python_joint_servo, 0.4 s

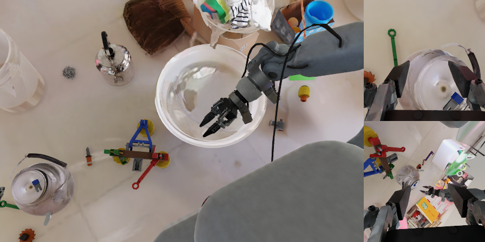R joints 58 33 -132 110 -83 5 48, 286 -94 414, -18 86 -47, -71 22 67, 59. L joints 25 -3 49 -80 -136 12 -14, 425 642 227, 49 14 -86, 69 -67 28, 59. Camera 110 68 1198, 28 -14 -95, -44 -90 0
right.servo_j([1.004, 0.582, -2.307, 1.922, -1.446, 0.091, 0.846])
right.gripper.move(0.059)
left.servo_j([0.445, -0.049, 0.848, -1.390, -2.370, 0.203, -0.236])
left.gripper.move(0.059)

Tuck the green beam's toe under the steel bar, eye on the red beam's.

right.gripper.move(0.060)
left.servo_j([0.857, -0.341, 0.406, -0.984, -2.480, 0.163, -0.220])
left.gripper.move(0.060)
